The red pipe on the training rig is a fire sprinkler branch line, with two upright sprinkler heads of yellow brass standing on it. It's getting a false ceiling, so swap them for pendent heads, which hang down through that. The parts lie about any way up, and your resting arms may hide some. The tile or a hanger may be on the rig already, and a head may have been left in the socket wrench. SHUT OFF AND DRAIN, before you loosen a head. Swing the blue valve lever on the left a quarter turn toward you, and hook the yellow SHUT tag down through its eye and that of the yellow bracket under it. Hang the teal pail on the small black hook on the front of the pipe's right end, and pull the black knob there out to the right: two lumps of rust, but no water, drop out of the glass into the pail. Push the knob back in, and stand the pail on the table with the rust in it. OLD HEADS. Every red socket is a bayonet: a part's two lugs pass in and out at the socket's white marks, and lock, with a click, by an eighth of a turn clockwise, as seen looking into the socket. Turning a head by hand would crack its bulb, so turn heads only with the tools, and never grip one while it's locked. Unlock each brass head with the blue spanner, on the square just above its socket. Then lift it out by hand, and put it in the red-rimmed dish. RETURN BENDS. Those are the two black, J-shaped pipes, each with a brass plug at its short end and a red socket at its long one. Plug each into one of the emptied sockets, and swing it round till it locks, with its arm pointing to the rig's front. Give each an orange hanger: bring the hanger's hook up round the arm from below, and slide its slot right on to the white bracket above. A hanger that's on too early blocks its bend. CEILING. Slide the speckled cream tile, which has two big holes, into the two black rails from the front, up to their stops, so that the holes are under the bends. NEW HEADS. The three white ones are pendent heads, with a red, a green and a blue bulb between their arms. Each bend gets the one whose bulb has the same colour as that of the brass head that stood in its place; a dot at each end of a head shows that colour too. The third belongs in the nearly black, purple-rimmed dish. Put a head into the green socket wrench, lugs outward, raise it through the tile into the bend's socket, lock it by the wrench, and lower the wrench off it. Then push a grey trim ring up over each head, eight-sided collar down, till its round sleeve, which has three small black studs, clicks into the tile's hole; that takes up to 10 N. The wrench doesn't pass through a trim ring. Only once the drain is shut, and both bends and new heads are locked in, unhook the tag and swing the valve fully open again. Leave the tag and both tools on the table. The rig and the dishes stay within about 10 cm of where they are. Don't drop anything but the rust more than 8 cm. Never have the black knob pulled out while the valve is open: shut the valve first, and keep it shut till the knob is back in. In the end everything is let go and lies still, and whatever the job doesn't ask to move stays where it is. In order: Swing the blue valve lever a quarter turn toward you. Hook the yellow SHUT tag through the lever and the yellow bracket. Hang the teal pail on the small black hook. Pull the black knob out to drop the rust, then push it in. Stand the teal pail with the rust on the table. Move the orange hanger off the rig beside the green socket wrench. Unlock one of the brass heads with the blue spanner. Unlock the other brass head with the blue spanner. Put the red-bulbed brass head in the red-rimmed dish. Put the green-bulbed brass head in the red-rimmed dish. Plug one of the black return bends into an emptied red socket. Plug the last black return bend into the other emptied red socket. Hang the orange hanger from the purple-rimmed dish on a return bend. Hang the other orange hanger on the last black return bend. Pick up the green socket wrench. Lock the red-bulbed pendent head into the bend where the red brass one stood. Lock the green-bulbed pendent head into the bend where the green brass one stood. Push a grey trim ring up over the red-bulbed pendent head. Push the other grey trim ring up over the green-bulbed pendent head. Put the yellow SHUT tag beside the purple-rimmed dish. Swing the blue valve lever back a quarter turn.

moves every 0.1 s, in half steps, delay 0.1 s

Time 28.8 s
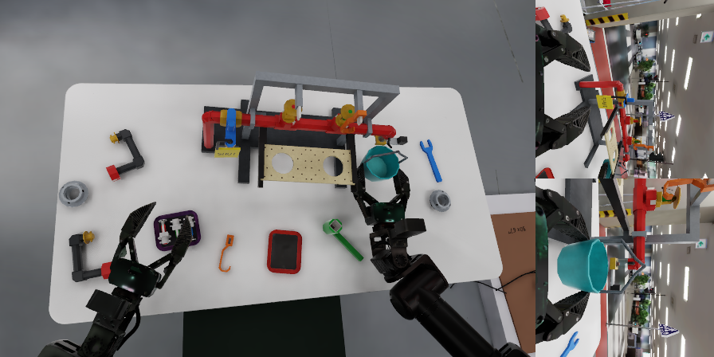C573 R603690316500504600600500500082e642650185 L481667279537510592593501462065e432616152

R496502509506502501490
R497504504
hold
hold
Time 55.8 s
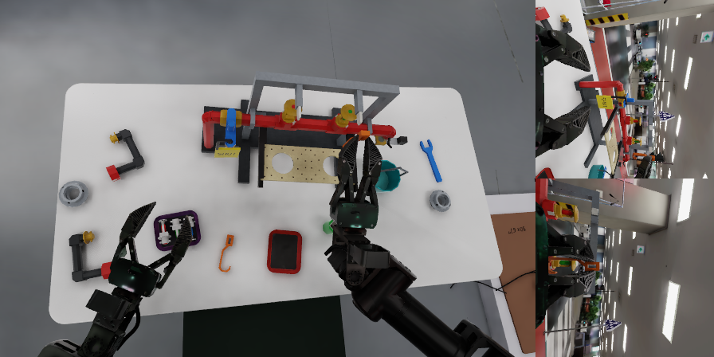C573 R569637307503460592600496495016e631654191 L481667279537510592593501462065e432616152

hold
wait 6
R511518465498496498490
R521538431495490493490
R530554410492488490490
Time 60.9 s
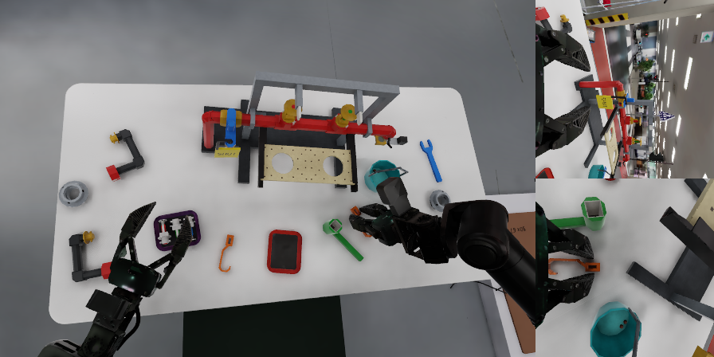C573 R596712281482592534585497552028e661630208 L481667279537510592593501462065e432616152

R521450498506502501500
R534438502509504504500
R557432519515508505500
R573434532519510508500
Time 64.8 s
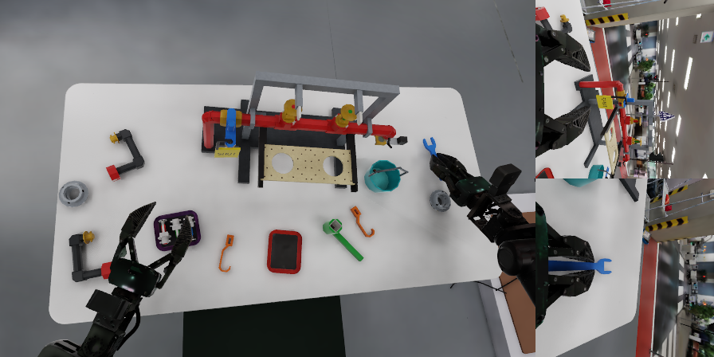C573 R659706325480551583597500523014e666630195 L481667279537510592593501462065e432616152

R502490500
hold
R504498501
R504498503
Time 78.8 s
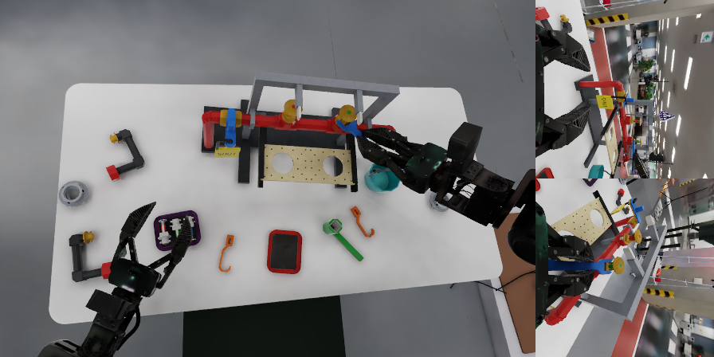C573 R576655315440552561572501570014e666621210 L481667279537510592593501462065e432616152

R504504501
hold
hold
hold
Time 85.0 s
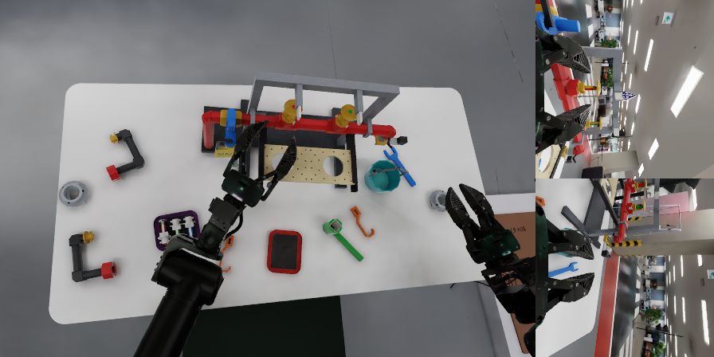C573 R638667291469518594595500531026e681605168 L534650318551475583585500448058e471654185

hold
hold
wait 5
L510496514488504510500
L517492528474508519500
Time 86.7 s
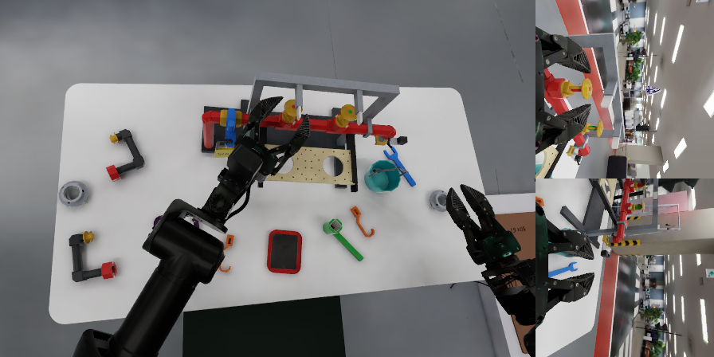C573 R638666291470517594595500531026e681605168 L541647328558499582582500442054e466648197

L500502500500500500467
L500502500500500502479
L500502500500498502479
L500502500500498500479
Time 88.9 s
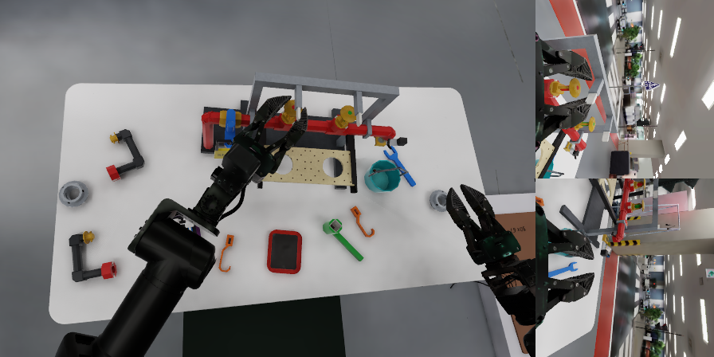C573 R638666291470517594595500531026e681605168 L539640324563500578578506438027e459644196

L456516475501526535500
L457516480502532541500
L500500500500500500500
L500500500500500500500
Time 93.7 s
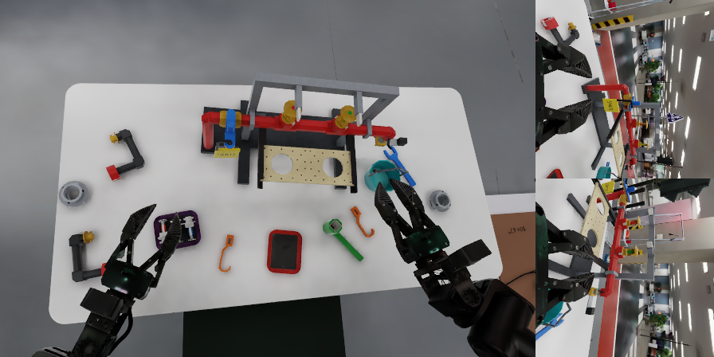C573 R589661291466520592594502535026e672624173 L478669278536517592593502463042e433616148

R458496453504484499500
R473502460502488498500
R488500477502492500500
R496504491
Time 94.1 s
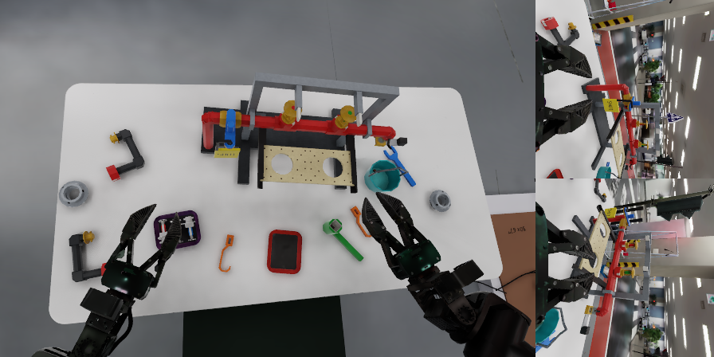C573 R581660283457517588590500544026e672624171 L478669278536517592593502463042e433616148

R498504498
R500504498
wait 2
L461490511502484500500
L422480524502466498500
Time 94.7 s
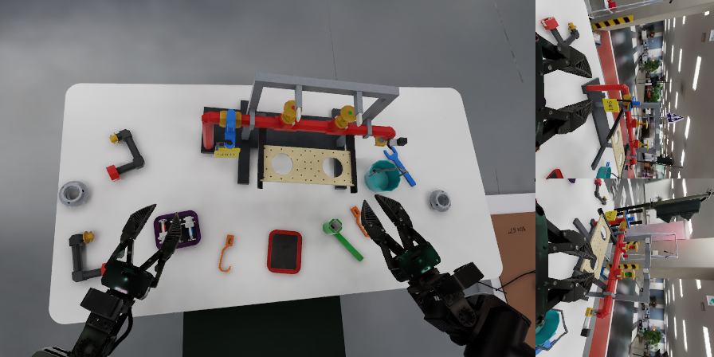C573 R581660282456517588589500545026e673624171 L476669278534516593594503465042e433616147

L402474522502458498500
L397472519504454499500
L391474507502452498500
L390476499503454496500
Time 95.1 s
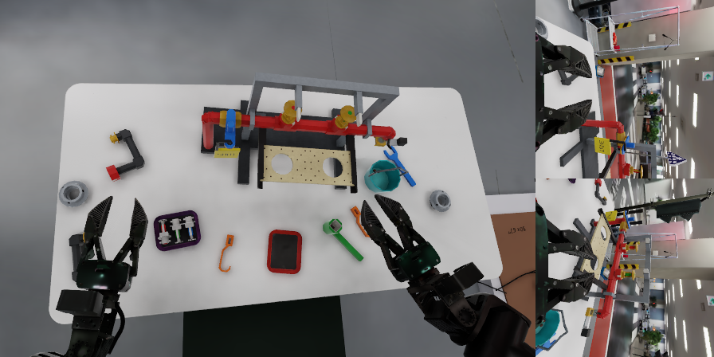C573 R581660282456517588589500545026e673624171 L455665282503515599600503497042e435617144

L389476487503454496500
L385482474500454498500
L389484460498456498500
L391486453498456498500e526512468
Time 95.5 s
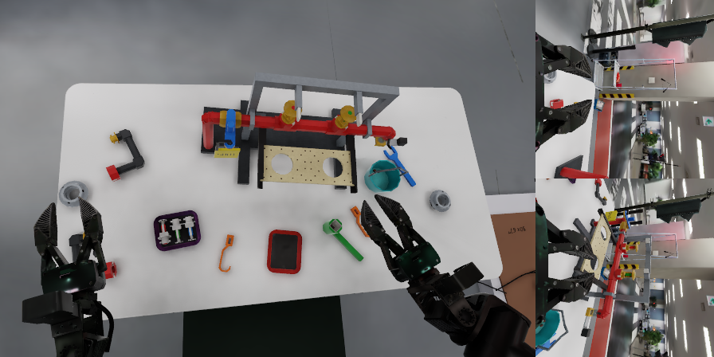C573 R581660282456517588589500545026e673624171 L430661278469515594595501531042e439619139

L409490452498462498500e526514472
L421490454498466498500
L445492467498476500500
L463494479500484500500
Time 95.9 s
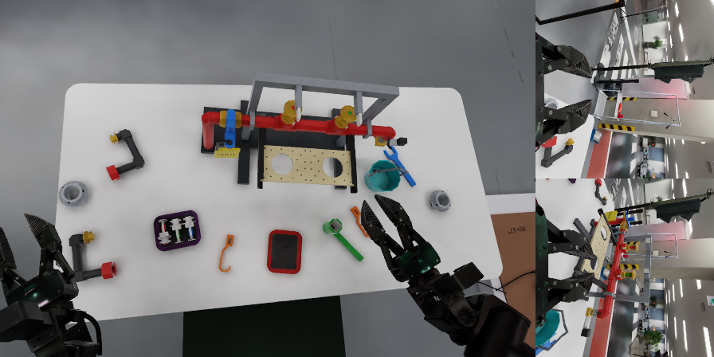C573 R581660282456517588589500545026e673624171 L412660269445517582583501556042e443621134

L481496490500492500500
L494498497
hold
hold
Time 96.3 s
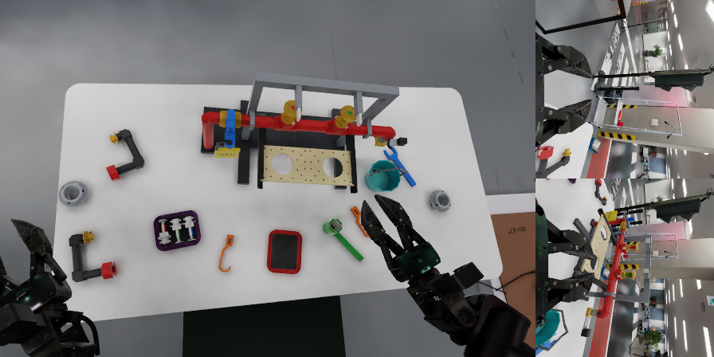C573 R581660282456517588589500545026e673624171 L409660267441517579580501560042e443621134

hold
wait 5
L547500511500514500500
L594500520502528500500
L623504526502534500500
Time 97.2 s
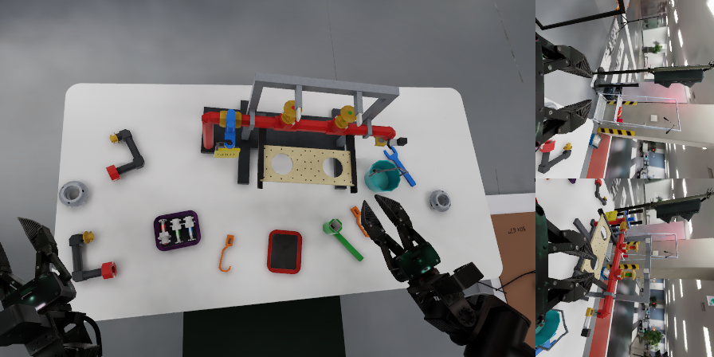C573 R581660282456517588589500545026e673624171 L415659268446517582584501555042e443621133

L630506525500536500500
L636504524500540498500
L637504520501540496500
L636506514502540492500e499504506
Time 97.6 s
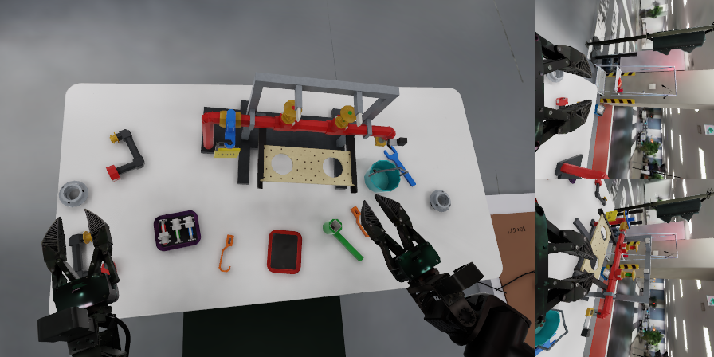C573 R581660282456517588589500545026e673624171 L441660273470516594595500530042e442619134

L636504512502540490500e501508506
L631502509503538486500
L633500507503540484500
L635498508502540490500
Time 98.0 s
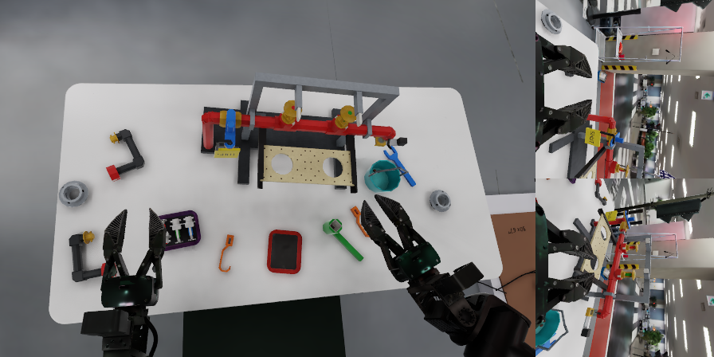C573 R581660282456517588589500545026e673624171 L469660276500515599600491501042e441620137

L635498508503538496500
L639496510503534505500
L638498512500532510500
L626492512502528513500
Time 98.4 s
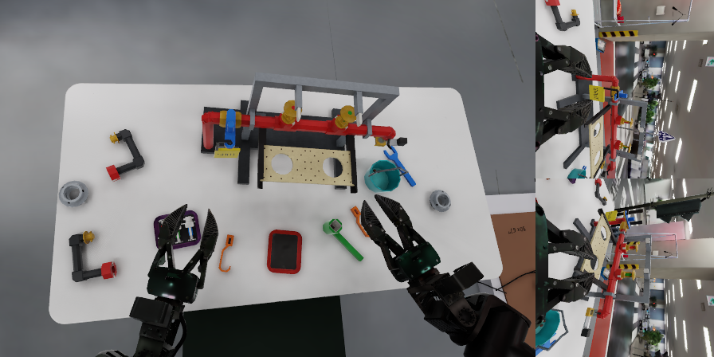C573 R581660282456517588589500545026e673624171 L497661277525515596597491476042e440624144

L611488513503524515500
L580492509502516511500
L554490506501510504500
L526498503500506502500
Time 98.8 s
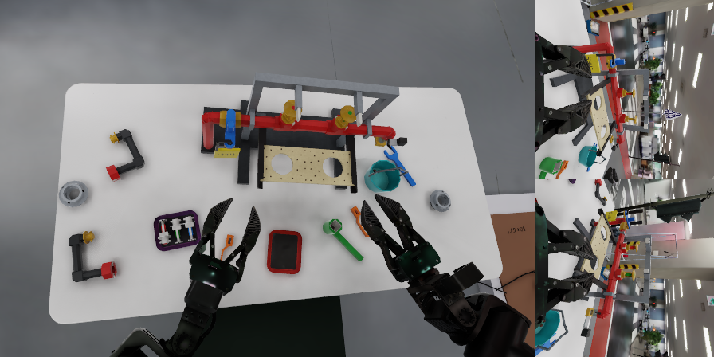C573 R581660282456517588589500545026e673624171 L516660279537517591593499462042e441630152

L510496502
hold
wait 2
R545516500493498495500
R590530499485496491500
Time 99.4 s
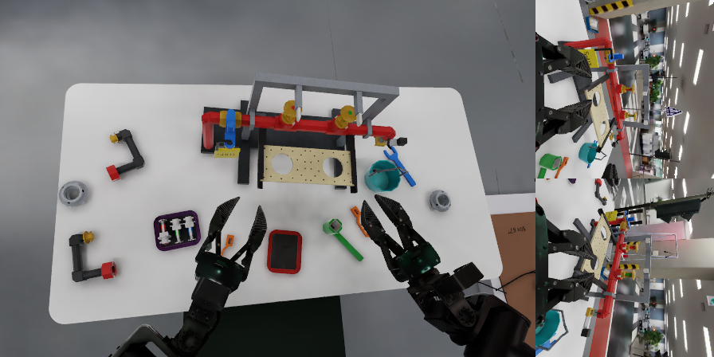C573 R582661282455519587589501545026e674621171 L519659280539517591592499461042e441631153

R617540506486496487500
R621548507484496487500
R619564519484496487500
R608572531484494487500e507472518
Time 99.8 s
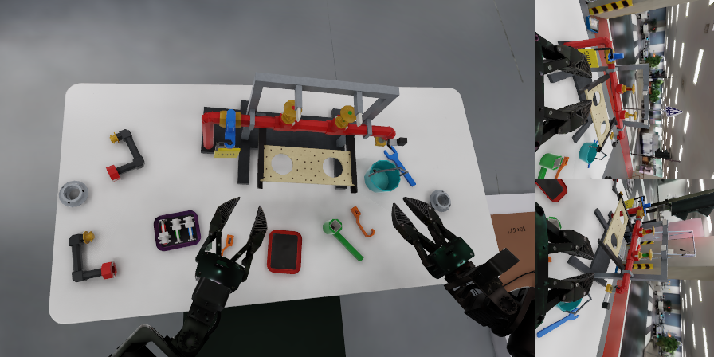C573 R604669283454531583588501548026e683602178 L519659280539517590592500460042e441631153

R601582548486498489505e491538484
R594582563489500492505
R588582574491502494500
R585582579493500495500
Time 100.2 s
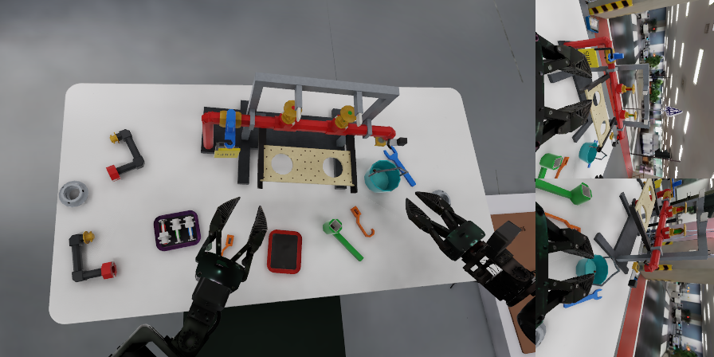C573 R624688291453544577585500552029e681607178 L519659280539517590592500460042e441631153

R574572571495500495500
R565562563495502495500
R546542548
R530526534498502498500
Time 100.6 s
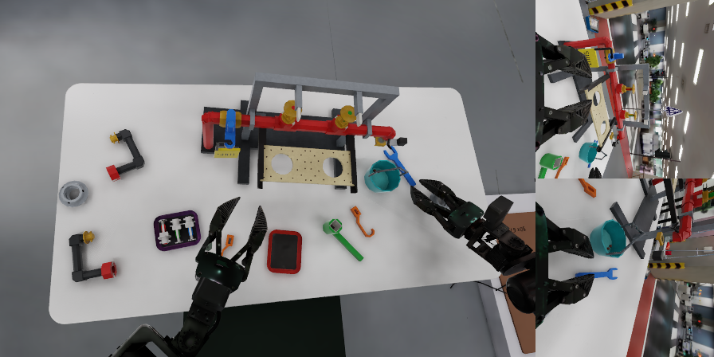C573 R638703303454550574585500553030e674622183 L519659280539517590592500460042e441631153

R513512519
R502502509
hold
hold
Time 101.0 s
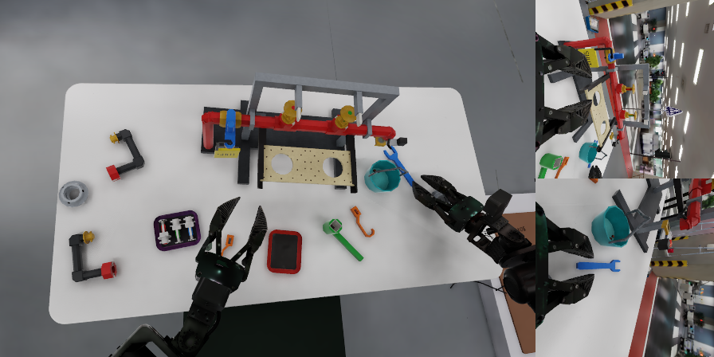C573 R641706306455551574585499553030e671626186 L519659280539517590592500460042e441631153

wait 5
R491510517498500500500
R480520531
R474518538500498502500
R479518535
R488514528
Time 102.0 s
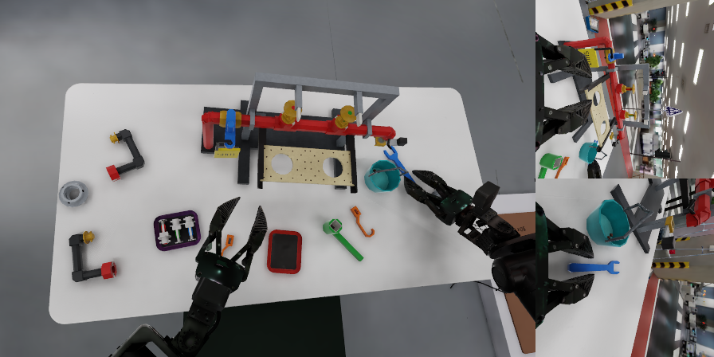C573 R637710311454551572584500554030e667630190 L519659280539517590592500460042e441631153

R490508519
R494504509
R497504507
R499504504500500500470
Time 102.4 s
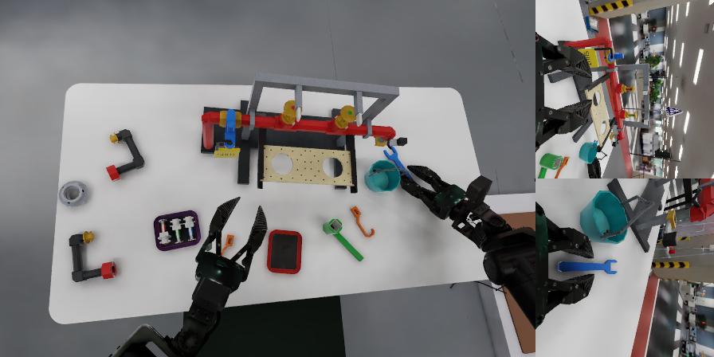C573 R635711314454551573585500553030e664633193 L519659280539517590592500460042e441631153

R500500502500500500470
R500498500500500500479
R500500500500500500487
R500500500500500500487
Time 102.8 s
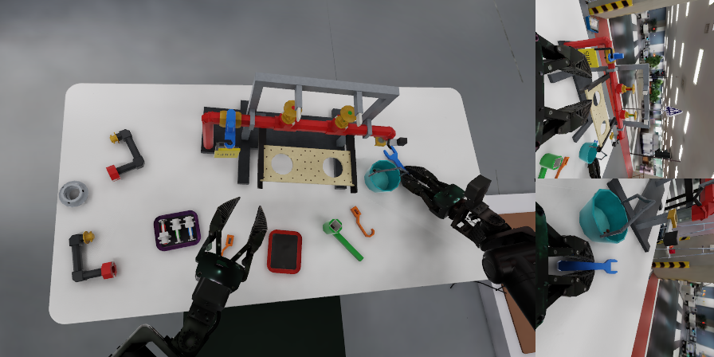C573 R635712315454551572585500553014e664633194 L519659280539517590592500460042e441631153

R500498500500500500487
R500484500
R500468500
R504458503
R504456503
R502472500
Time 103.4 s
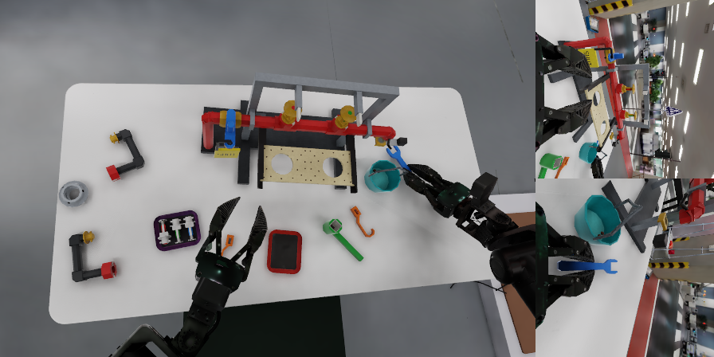C573 R635706315454552572584501554014e667630193 L519659280539517590592500460042e441631153

R502488500
R500498500
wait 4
R511468484487502502490
R523438466475504505490
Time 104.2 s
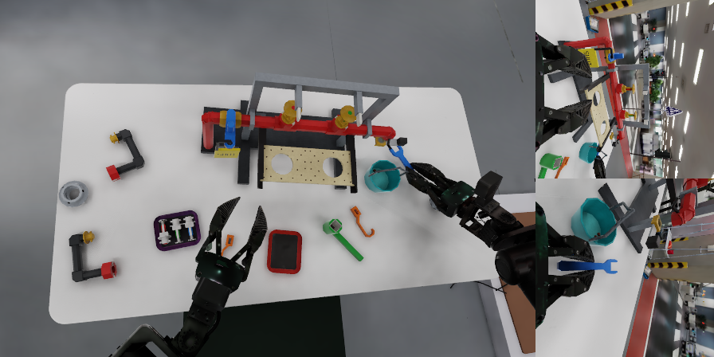C573 R635703313454553571585503553014e670626192 L519659280539517590592500460042e441631153

R530410461473502505490
R529408457471500505490
R531408453469500504490
R533406453467502504490
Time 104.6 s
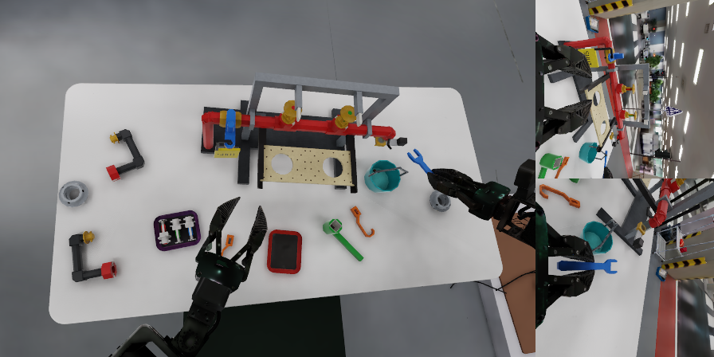C573 R641687305452565559586519548014e680606190 L519659280539517590592500460042e441631153

R531408453467500504490
R529408455469500504490
R508422461477500502490
R492436466484498499490e490400510
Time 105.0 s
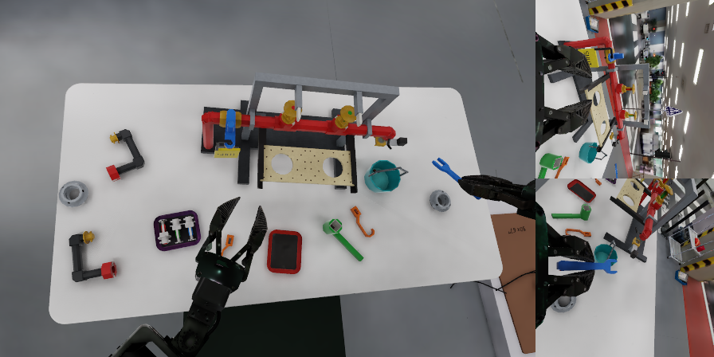C573 R645667295449574543585534541014e684581193 L519659280539517590592500460042e441631153

R453456469494492501490
R427460480504490501490
R401468483510488502490
R390472487514486501490
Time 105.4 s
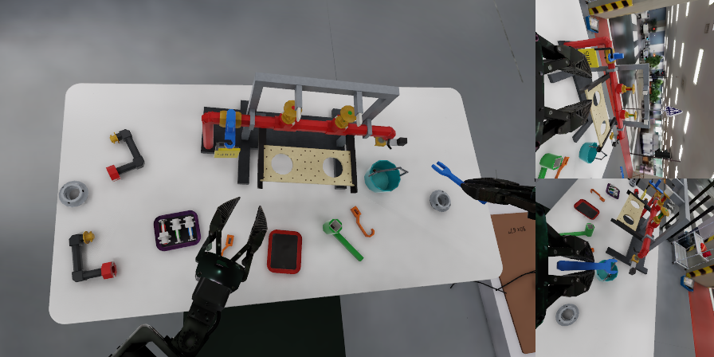C573 R634657290447575539583535544014e682568193 L519659280539517590592500460042e441631153

R385474486514486501490
R382472488514486503490
R380470489516486503490
R380472487516486503490
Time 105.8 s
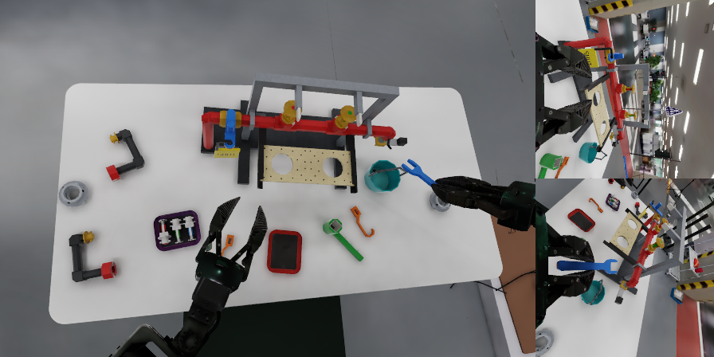C573 R612652288444571542578529555014e682570194 L519659280539517590592500460042e441631153

R378472487516484503490e491492535
R382474488516484503490
R383482482514484501490
R384486478513486498490
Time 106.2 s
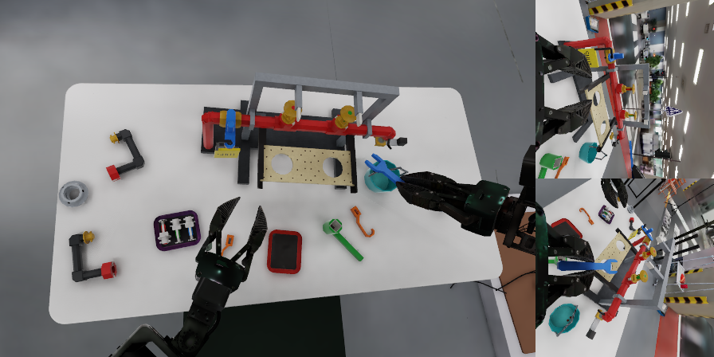C573 R587645287438564545572523565014e680568201 L519659280539517590592500460042e441631153

R385486482513486498490
R389484487514486501490
R407500507515494499490
R422516522515500499490
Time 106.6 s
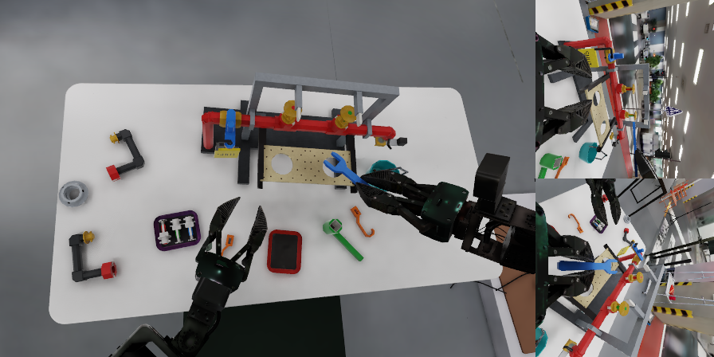C573 R565642286435559548567515573014e670559216 L519659280539517590592500460042e441631153

R445538544515508499490
R465554567517514497490
R479558567515516497490
R486556562513516498490
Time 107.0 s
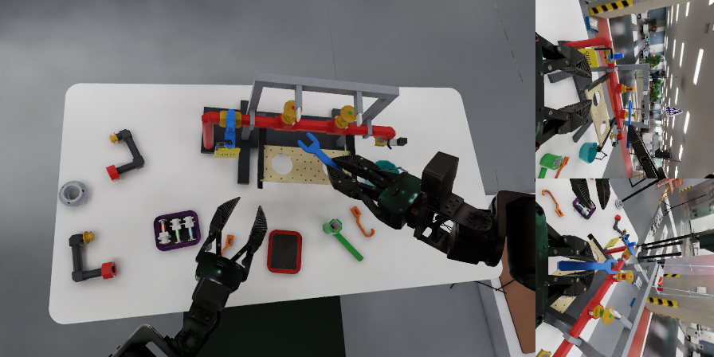C573 R555648297440553560573504568014e658561232 L519659280539517590592500460042e441631153

R491540545508512500490
R494530529504508499490
R497512518
R499504506
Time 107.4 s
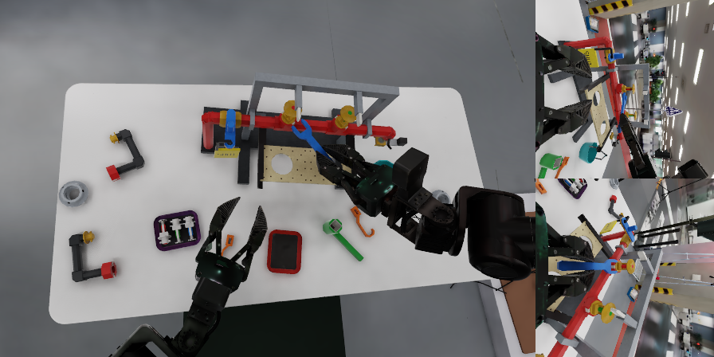C573 R553656306446550567578500563014e651568240 L519659280539517590592500460042e441631153

R501498504
R501496504
hold
hold
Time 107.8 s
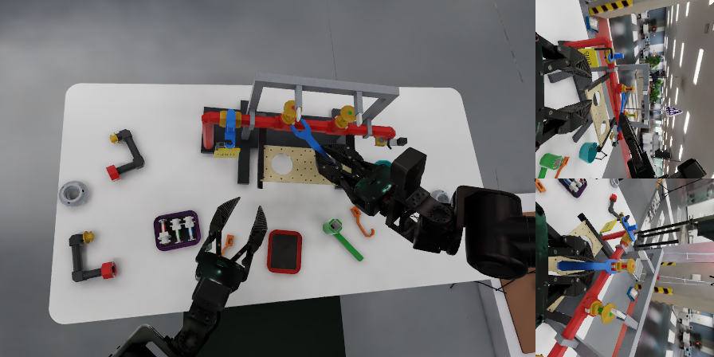C573 R553656306446550567578500562014e651568241 L519659280539517590592500460042e441631153

hold
R497500504
R495502505500498498490
R493502507
R490502508
R490502508
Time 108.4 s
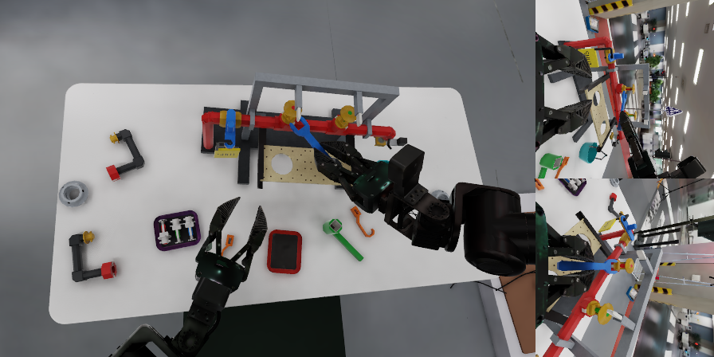C573 R552656308446550568578499563014e650568241 L519659280539517590592500460042e441631153

R493502507
R495502507
R492502509
R492502511
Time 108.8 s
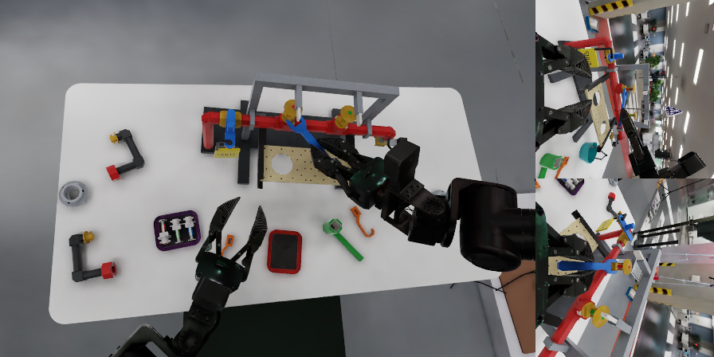C573 R550655309446550567578499563014e648568242 L519659280539517590592500460042e441631153

R492502509
R492502511
R492504511
R495502507
